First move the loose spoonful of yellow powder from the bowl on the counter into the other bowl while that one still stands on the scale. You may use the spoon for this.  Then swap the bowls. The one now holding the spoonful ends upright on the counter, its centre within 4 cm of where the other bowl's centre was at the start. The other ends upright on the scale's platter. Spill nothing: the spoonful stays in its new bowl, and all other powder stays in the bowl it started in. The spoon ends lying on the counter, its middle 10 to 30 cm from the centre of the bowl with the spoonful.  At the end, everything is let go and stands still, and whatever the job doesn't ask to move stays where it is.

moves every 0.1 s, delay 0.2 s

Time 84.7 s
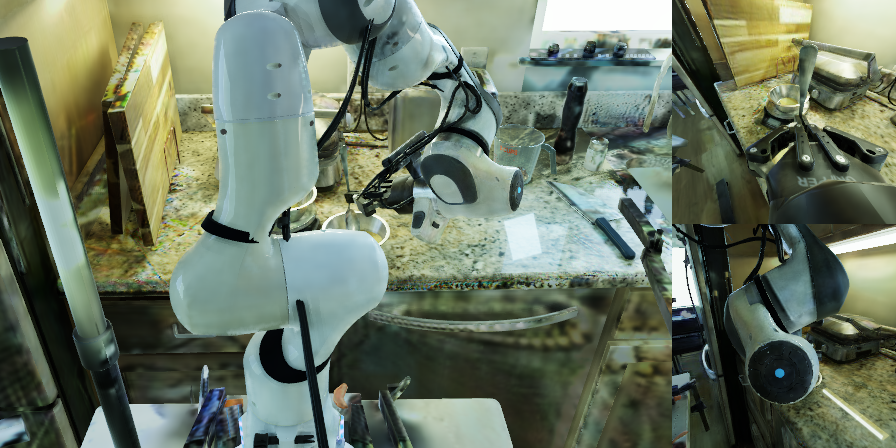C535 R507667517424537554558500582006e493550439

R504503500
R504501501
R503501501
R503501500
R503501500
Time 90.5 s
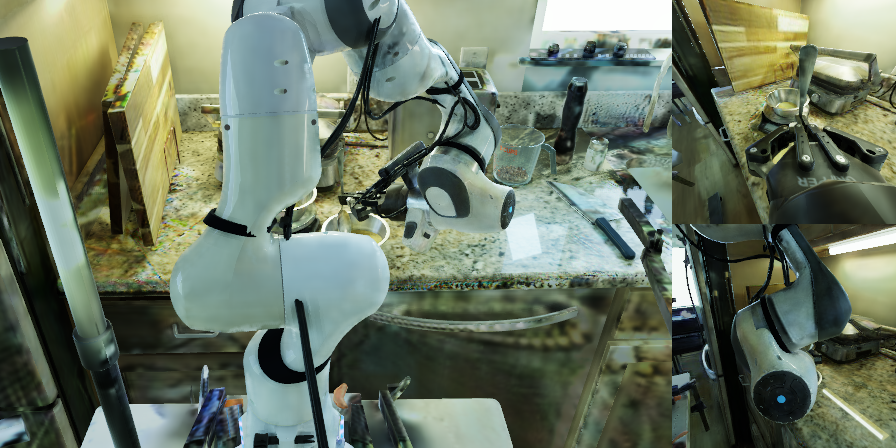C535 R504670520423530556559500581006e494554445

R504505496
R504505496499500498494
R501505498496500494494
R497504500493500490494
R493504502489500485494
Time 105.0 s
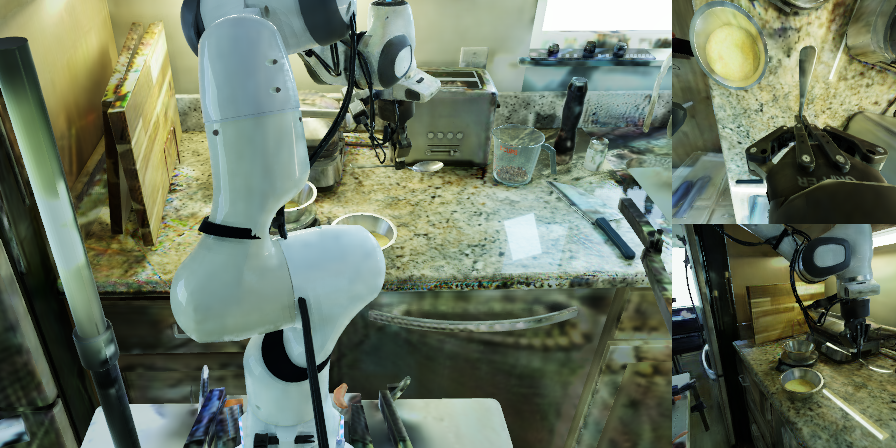C535 R536669549513599505481498598006e480556448

R531535503500493487494
R524538502500494490494
R517536502499495492494
R511533503499496495494
R508527504499497496494
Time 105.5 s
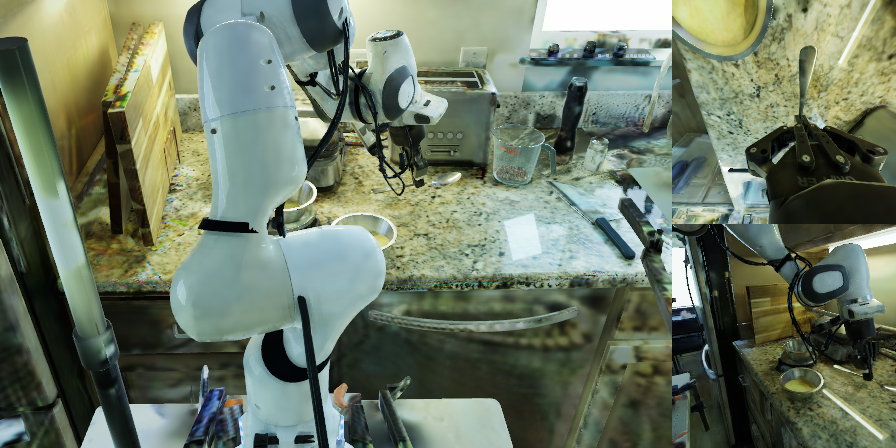C535 R547681549526596508475498597006e479561454

R506519504499497497494
R505515504499498498494
R503512505
R503511505
R503511506
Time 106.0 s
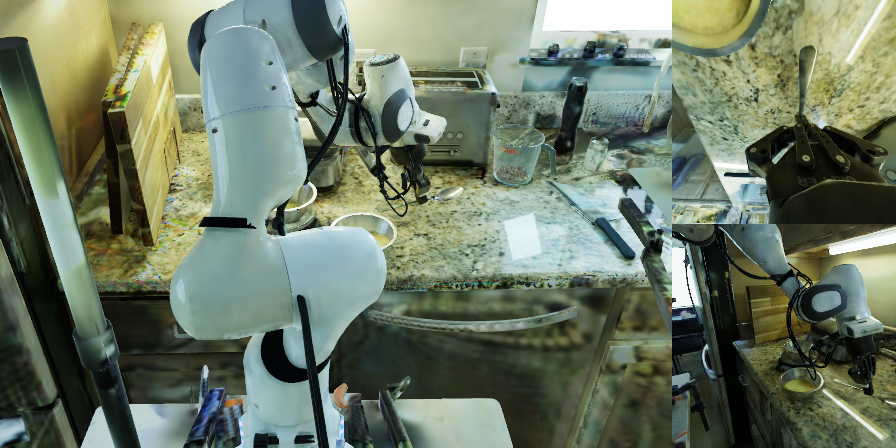C535 R549691549529595508473500596006e479566459

R503511506
R503511506
R503511507
R503508507
R503505507
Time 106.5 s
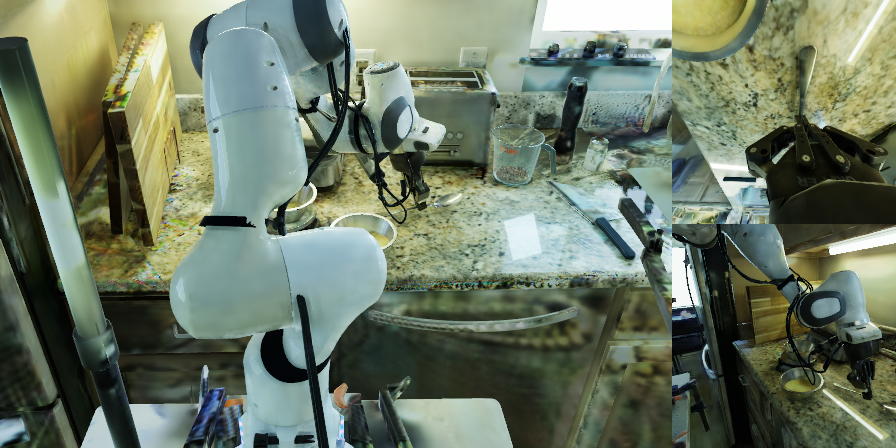C535 R549694548529595508473500596006e479568460

R503502507
R503501507
R503500507
R503501507
R503501506
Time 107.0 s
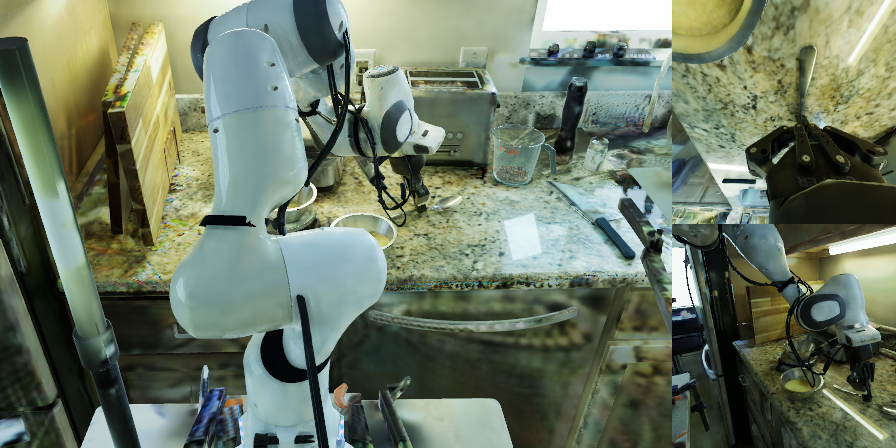C535 R549696549529595508473500596006e479569461

R502502504
R501501502
hold
hold
R499499498
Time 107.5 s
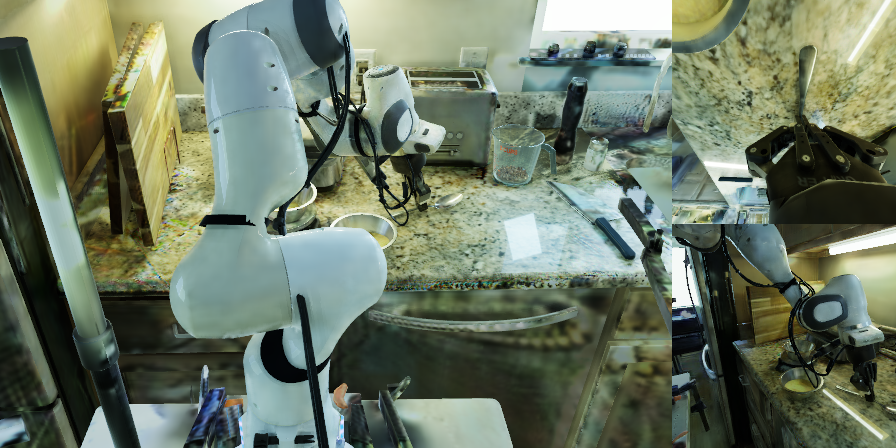C535 R550696551530595509471500596006e479570462

R499499498
R499499498
R499499498
R499499498
R499499499
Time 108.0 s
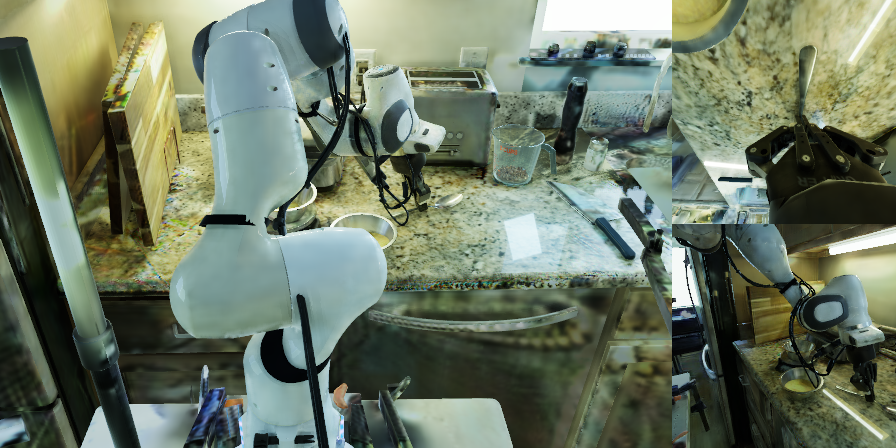C535 R550696551530595508472501596006e479571462

hold
R499499499500500500520
R499499499501500500520
R499499499501500500519
R499498499501500500511
hold
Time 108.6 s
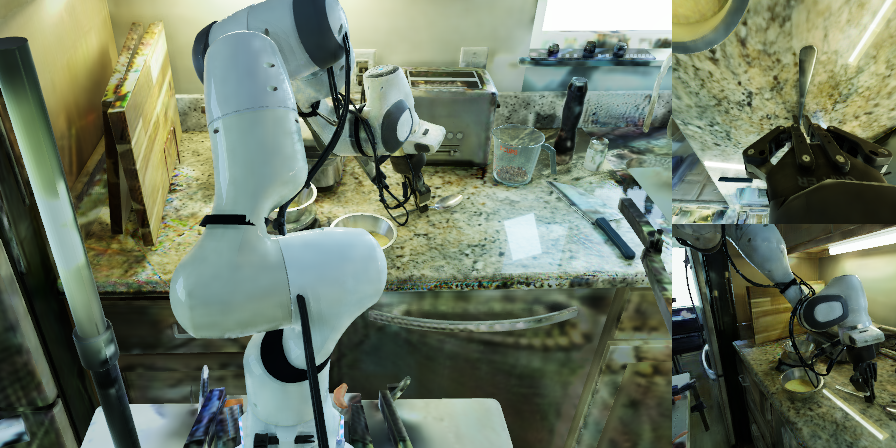C535 R550696550530595508472501596019e479571462

hold
hold
hold
hold
hold
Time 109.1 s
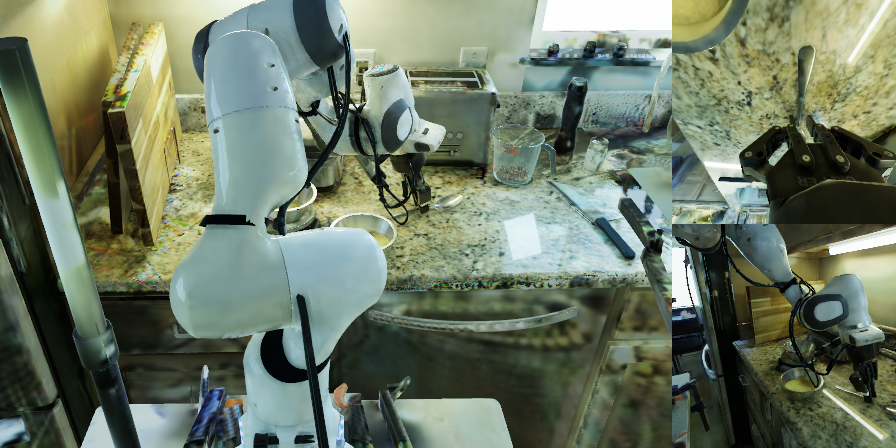C535 R550696551530595508472500596026e479570462

hold
hold
R494484498500499500500
R489468496
R486450486501492503505
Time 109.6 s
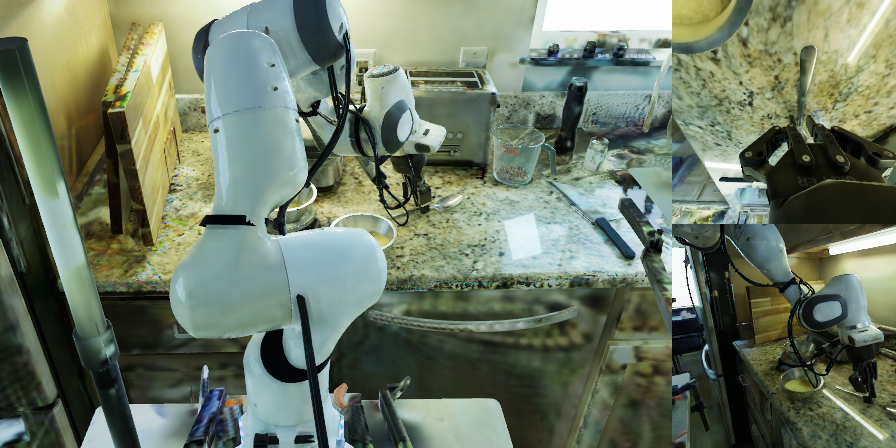C535 R550696550530595509472500596026e479569461

R484439475502487506505
R485444463503481510507
R486451455504478512500
R487467453504476513500
R486479455505475514500
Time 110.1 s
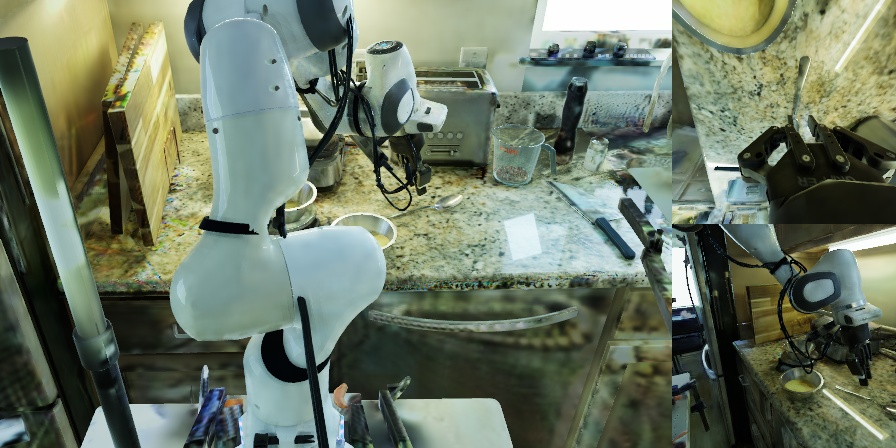C535 R546680547524596516460495591032e481558450

R486488459505475513500
R488493461505475513500
R489496463504475512500
R490497463502475512500
R490497464501475513500
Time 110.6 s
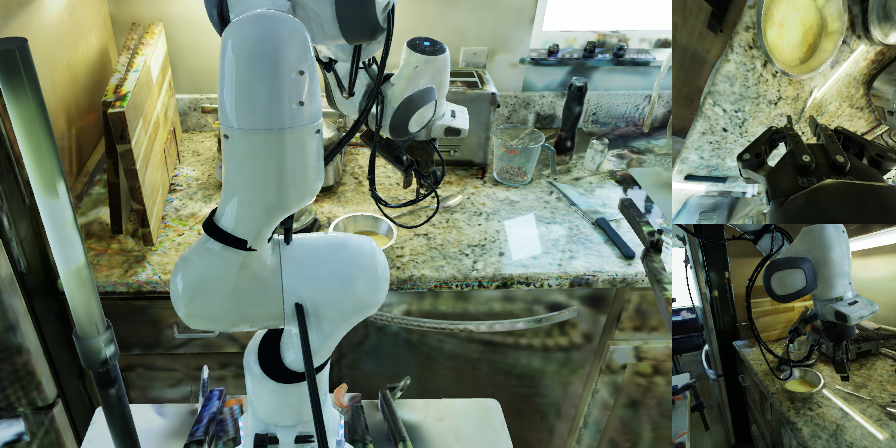C535 R541674531501597525435482574034e491546432

R490496465501475513500
R491497468500477513500
R493498472500479511500
R495499478499483510500
R497502483499486508500
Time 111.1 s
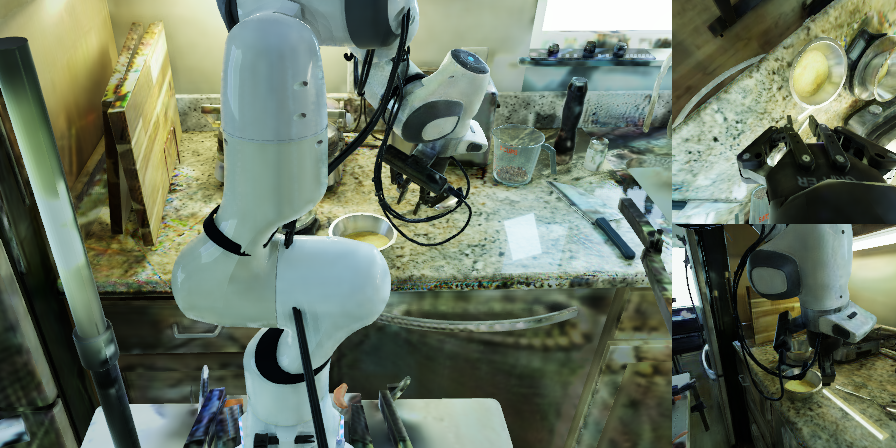C535 R537674517478595522419470550034e495543425

R499503487499489506500
R501503491499492505500
R502503492498494505500
R504504493498494504500
R505504493498495504500
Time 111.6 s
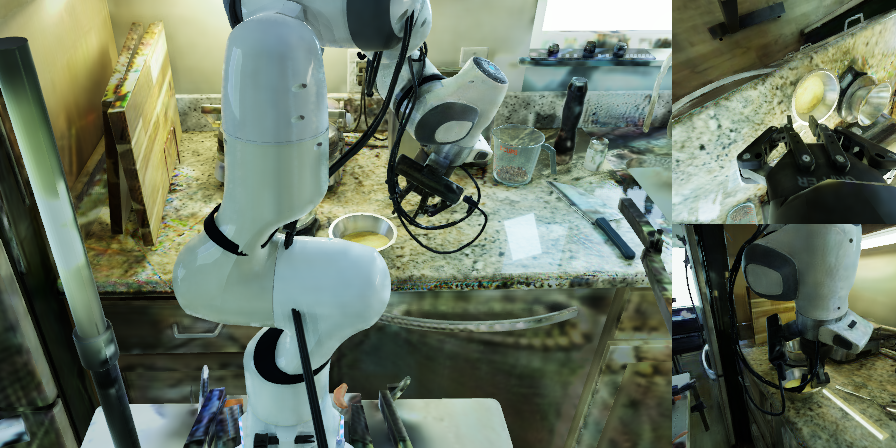C535 R533675510466593517414463534034e497543423

R506505494498495504500
R508505497498497503500
R509505499498499502500
R510504502
R510504503
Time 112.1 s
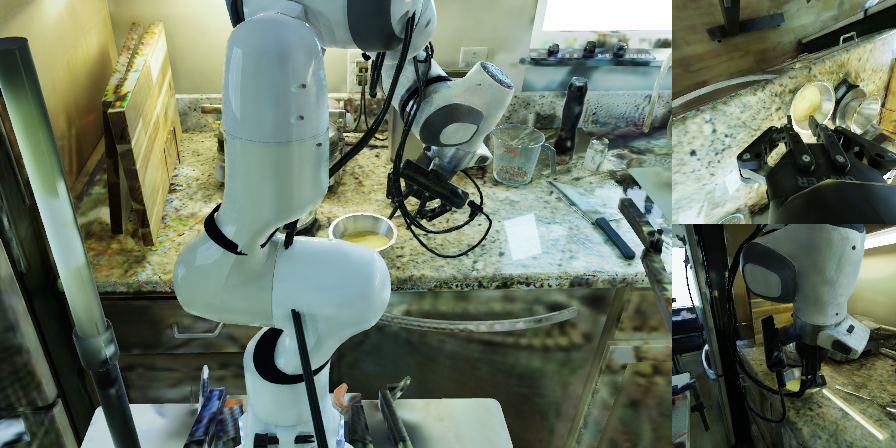C535 R532675507462591514413460528034e497543423

R510504503
R510504503
R509503503
R507503504
R504502503
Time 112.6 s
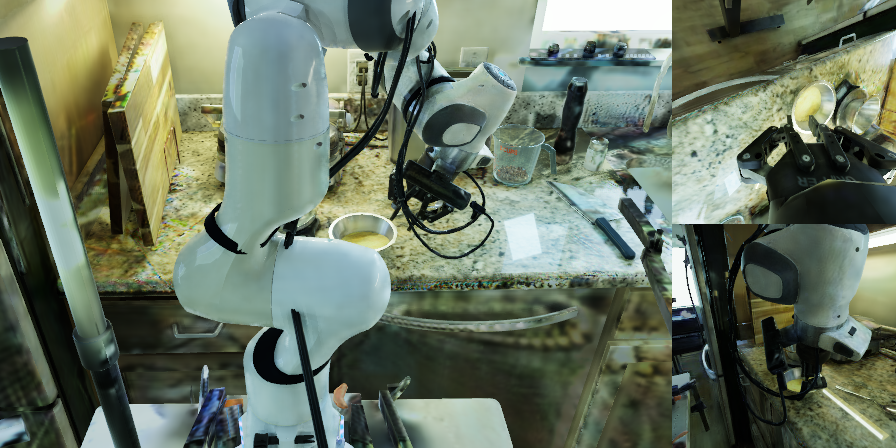C535 R533676506462591514413459528034e498543424

R502501502
hold
R499498500
R499498499
R498498499
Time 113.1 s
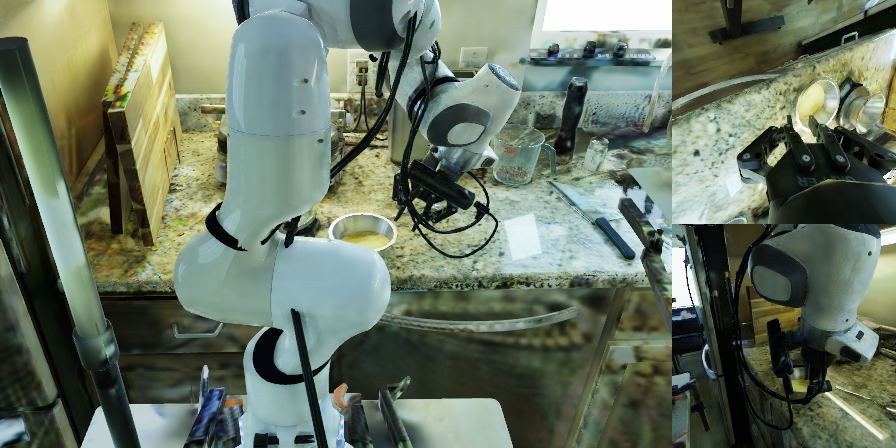C535 R535677508461591513413459529034e498544427

R498498499
R498498499
R498498499
R498498499
R498498499
R493511500
R488522500
R488524500
R489530501
R492531503500498497500
R495529504500498497500
